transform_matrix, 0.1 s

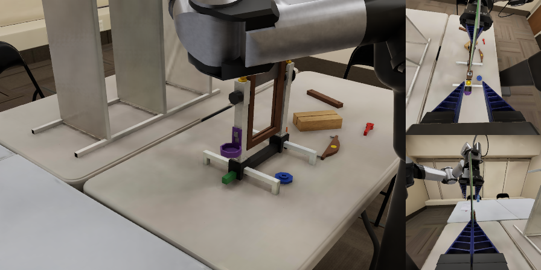R 380 -52 359, 3 100 4, 100 -3 0, 2. L 375 94 376, -5 -70 -71, -99 -6 12, 45. Camera -206 912 640, 58 -68 -45, -76 -65 0
right matrix: -0.005 0.999 0.032 0.380 -0.041 -0.032 0.999 -0.052 0.999 0.004 0.041 0.359; gripper: 0.002
left matrix: 0.122 -0.991 -0.046 0.375 -0.714 -0.055 -0.698 0.094 0.690 0.118 -0.715 0.376; gripper: 0.045

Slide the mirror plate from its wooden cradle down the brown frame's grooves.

right matrix: -0.006 1.000 0.031 0.380 -0.041 -0.031 0.999 -0.052 0.999 0.004 0.041 0.359; gripper: 0.000
left matrix: 0.109 -0.993 -0.044 0.377 -0.712 -0.047 -0.701 0.087 0.694 0.107 -0.712 0.384
